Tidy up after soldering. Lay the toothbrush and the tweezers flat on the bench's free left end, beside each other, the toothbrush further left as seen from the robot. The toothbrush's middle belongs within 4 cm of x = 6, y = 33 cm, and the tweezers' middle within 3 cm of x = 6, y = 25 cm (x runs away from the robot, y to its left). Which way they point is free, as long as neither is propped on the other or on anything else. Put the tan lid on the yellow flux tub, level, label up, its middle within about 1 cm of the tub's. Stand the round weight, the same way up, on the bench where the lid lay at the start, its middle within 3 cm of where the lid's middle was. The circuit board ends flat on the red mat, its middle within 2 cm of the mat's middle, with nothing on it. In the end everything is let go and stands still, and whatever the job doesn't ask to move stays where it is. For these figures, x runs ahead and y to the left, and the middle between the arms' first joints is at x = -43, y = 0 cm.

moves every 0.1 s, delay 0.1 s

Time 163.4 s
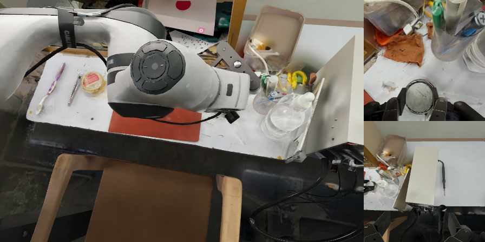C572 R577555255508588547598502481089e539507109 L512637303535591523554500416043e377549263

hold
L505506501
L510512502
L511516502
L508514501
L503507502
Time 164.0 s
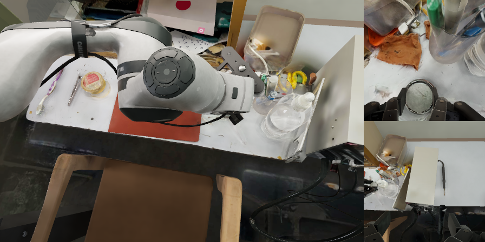C572 R577555255508588547598502481089e539507109 L516643303535591522554500416043e380555260

L500503502
L499502500500500500516
L500501500500500500516
L500501500500500500516
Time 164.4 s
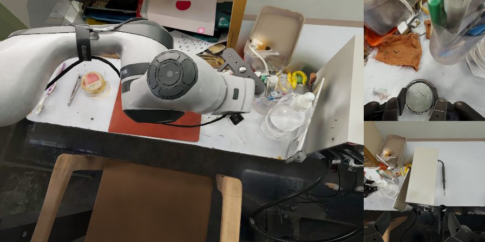C572 R577555255508588547598502481089e539507109 L516643304535591523554500416046e381557259

L500501500500500500510
hold
hold
hold
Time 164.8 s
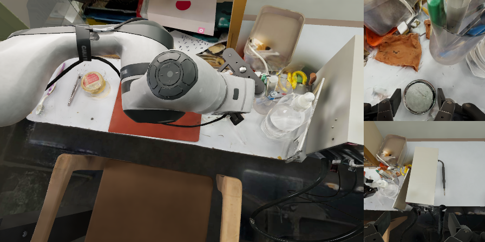C572 R577555255508588547598502481089e539507109 L516644304535591523554500416059e381556259

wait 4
L495488498
L491475496
L478465496
L469466496
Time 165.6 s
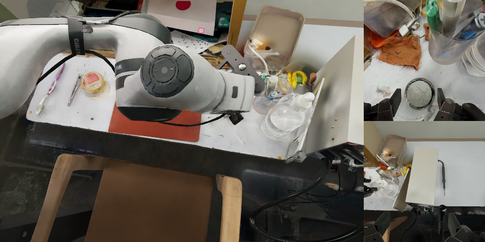C572 R577555255508588547598502481089e539507109 L514637303535591523554500416059e379551261

L477484496
L492496497
L502504497
L502502497
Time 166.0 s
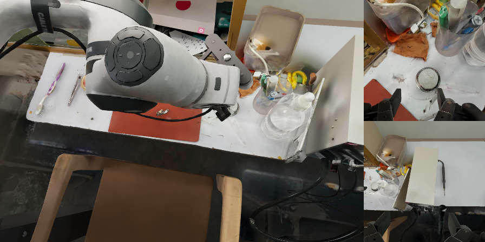C572 R577555255508588547598502481089e539507109 L507631302535591522554500416059e372539266

L500498502
L499498502
hold
hold
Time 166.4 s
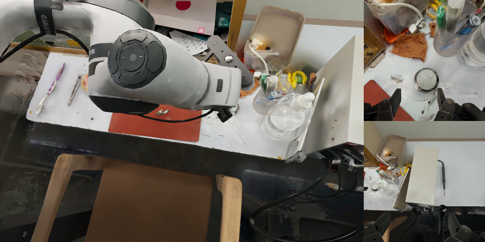C572 R577555255508588547598502481089e539507109 L508631302535591522554500416059e372540266

hold
L493501501500501502500e497497503
L478506504499504507500e490495508
L458510506497507512500e481491516
L442510504494511516500e472489521
L433507500492515518500e467487523
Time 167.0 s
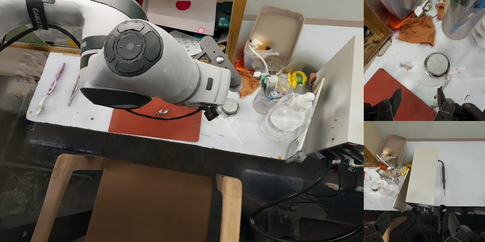C572 R577555255508588547598502481089e539507109 L496635304525595518547505412059e368538270

L433502494491516518500e467487520
L439498491491516515500e470488516
L451495490492514511500e475490512
L469495493494508507500e484493507
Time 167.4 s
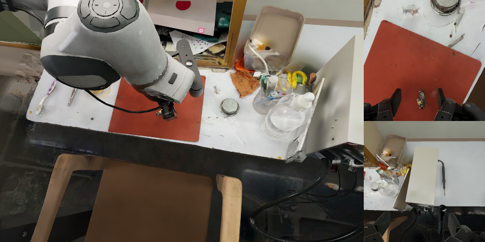C572 R577555255508588547598502481089e539507109 L467636302502600502523501403059e355533277

L488497496498503503500e494498503
L500499497
L502500498
hold
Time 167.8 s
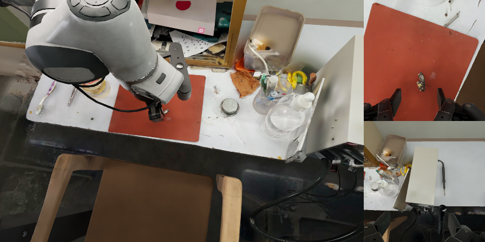C572 R577555255508588547598502481089e539507109 L465635301500600500520500402059e352532278

hold
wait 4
L500510499500498500472
L501521499500496500472
L502526499500497500476
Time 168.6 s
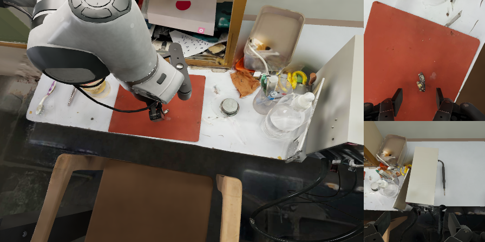C572 R577555255508588547598502481089e539507109 L464638301499600500523500403046e353533279

L503523500500499499486
L502512502500500500495
L501507502
L501504501
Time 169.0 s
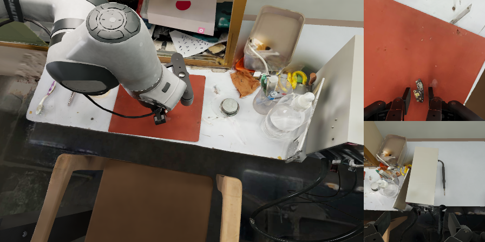C572 R577555255508588547598502481089e539507109 L465645301500600499524500403031e354537279

L501504500
L500504501
L500504501
L501503501500500499468
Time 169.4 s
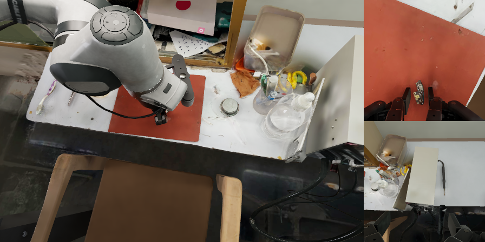C572 R577555255508588547598502481089e539507109 L465646301499600499524500403031e355538279

L501501500501500499468
L500502500500500500472
L499502500500500500482
L499502500500500500484
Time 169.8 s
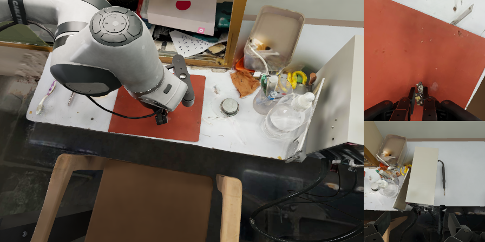C572 R577555255508588547598502481089e539507109 L465646301500600500524500403016e355538279

L499502500500500500484
L499502500500500500484
L499502500
L499502500
L499502500
L499502500
L497491504
L496480507
L496481506
L498489501
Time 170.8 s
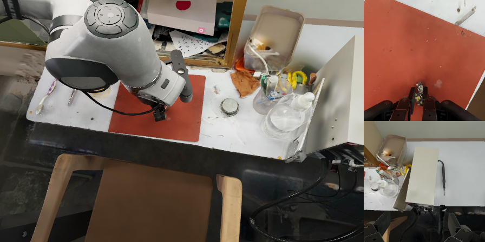C572 R577555255508588547598502481089e539507109 L464643303500600500524500403016e354537280

L500500496
L501500498
L502497501
L501497500
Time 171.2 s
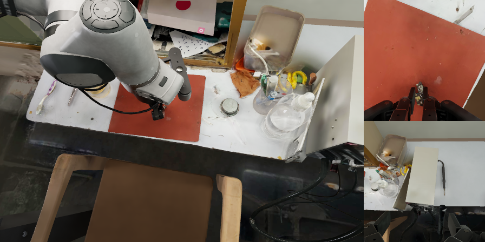C572 R577555255508588547598502481089e539507109 L464642302500600500524500403016e353536280

L501497500
L501497500
L501497500
L501497500
L501497500
L501498500
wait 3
L496502507
L491504515
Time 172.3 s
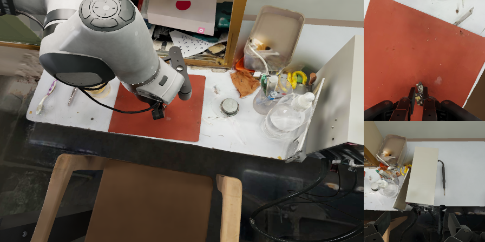C572 R577555255508588547598502481089e539507109 L464642303500600500524500403016e353536280

L491508516
L494510510
L499510503
L501507501
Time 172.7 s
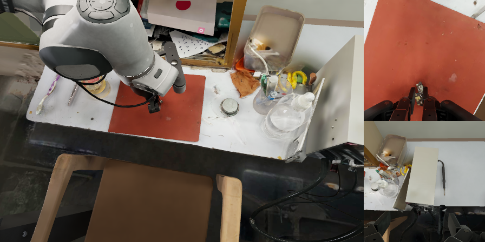C572 R577555255508588547598502481089e539507109 L461644308500600499524499403016e351537281

L502503501501500500515
L501501501501500500515
L501500501500500500515
L500500501500500500507
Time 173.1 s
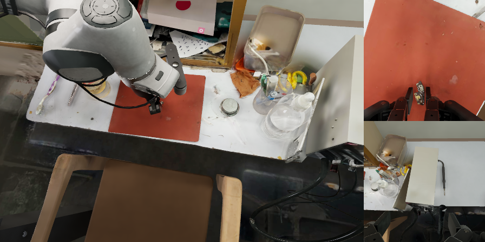C572 R577555255508588547598502481089e539507109 L461645308500600500524500403031e352537281

hold
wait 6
L499488500
L499476500
L490459495500500500524
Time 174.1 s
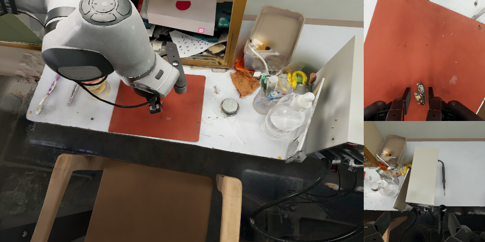C572 R577555255508588547598502481089e539507109 L461642308500600500524500403031e350534280

L483451490500500500524
L475451485500500500540
L472455484500500500540
L475465484500500500536
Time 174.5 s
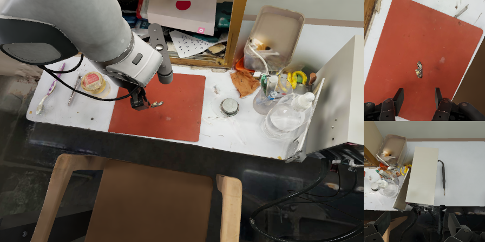C572 R577555255508588547598502481089e539507109 L455624304500600500524500403057e343524279

L479471486500499501527
L489485492500499501518
L496496497500500500509
L500503499
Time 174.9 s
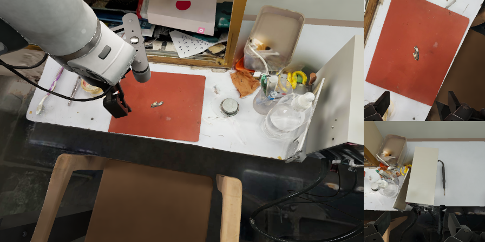C572 R577555255508588547598502481089e539507109 L449614300500600500524500403089e335515277

L500502500
hold
hold
hold
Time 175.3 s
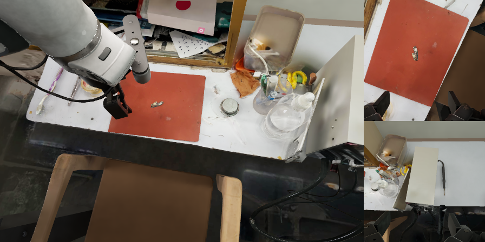C572 R577555255508588547598502481089e539507109 L449614300500600500524500403089e335515277

hold
hold
hold
hold
